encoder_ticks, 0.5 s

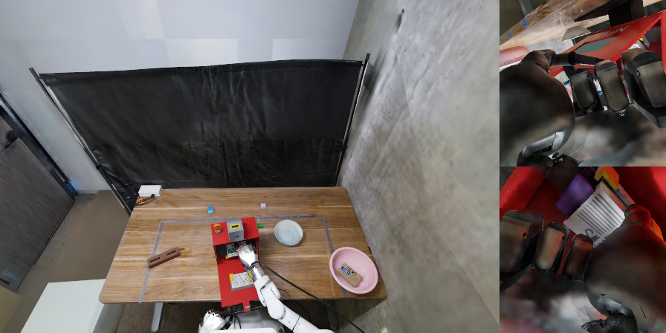R joints -59 -35 -44 -120 -90 -26 4, 505 4 134, 63 31 -72, -71 -14 -69, 65, tips -3 -121 247, -4 -200 248, 13 -140 144, 30 -147 140, 45 -146 122. L joints 110 22 7 -110 91 -20 55, 223 47 73, 53 -66 -53, 72 3 69, 13, tips -36 147 235, -37 168 234, -17 145 148, 0 151 137, 18 158 128. Camera -85 -9 1340, 71 -4 -71, -5 -100 1
1372,1653,1547,688,1024,1753,2088,65,-3,-121,247,-4,-200,248,13,-140,144,30,-147,140,45,-146,122,3297,2298,2123,794,3087,1821,2676,13,-36,147,235,-37,168,234,-17,145,148,0,151,137,18,158,128

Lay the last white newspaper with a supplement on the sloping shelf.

1380,1664,1543,712,1029,1756,2076,22,-3,-120,247,-4,-200,248,13,-140,144,30,-147,140,45,-146,122,3296,2296,2122,794,3087,1825,2675,0,-36,147,235,-37,168,234,-17,145,148,0,151,137,18,158,128
